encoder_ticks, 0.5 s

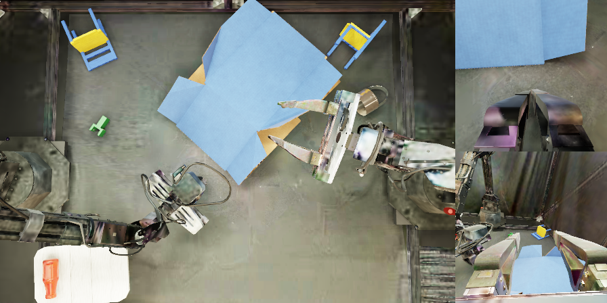R joints -15 -21 62 -1 -46 -13, 96 -87 270, 24 97 7, 94 -25 25, 48. L joints -19 14 38 74 40 -125, 2 63 31, 50 -50 -71, -72 -70 0, 0. Camera -11 -10 848, 10 1 -99, 1 -100 -1
1875,1808,2753,2037,1521,1898,48,1828,2213,2481,2892,2506,631,0

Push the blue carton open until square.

2002,1885,2846,2379,1303,1559,48,1839,2236,2470,2925,2532,586,0
